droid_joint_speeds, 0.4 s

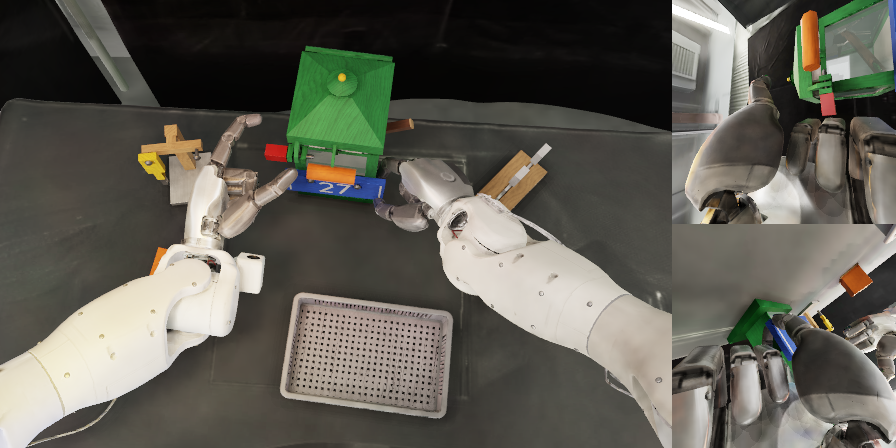R joints 85 -29 -31 68 -55 -23 -4, 570 -47 56, 12 58 -80, -99 16 -3, 8, tips -42 -85 194, -41 -100 193, -25 -77 96, -5 -80 91, 13 -87 82. L joints 66 -42 -5 86 -1 -38 37, 563 92 214, 51 -85 14, 83 44 -34, 94, tips -59 45 197, -62 156 196, -25 77 98, -4 79 93, 14 85 83. Camera 237 13 950, 30 0 -95, 1 -100 0

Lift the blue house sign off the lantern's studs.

[0.06, -0.04, 0.00, 0.08, 0.00, 0.02, -0.04, 1.00, 0.000, 0.000, 0.000, 0.000, 0.000, 0.000, 0.000, 0.000, 0.000, 0.000, 0.000, 0.000, 0.000, 0.000, 0.000, 0.00, 0.00, 0.00, 0.00, 0.00, 0.00, 0.00, 0.00, 0.000, 0.000, 0.000, 0.000, 0.000, 0.000, 0.000, 0.000, 0.000, 0.000, 0.000, 0.000, 0.000, 0.000, 0.000]
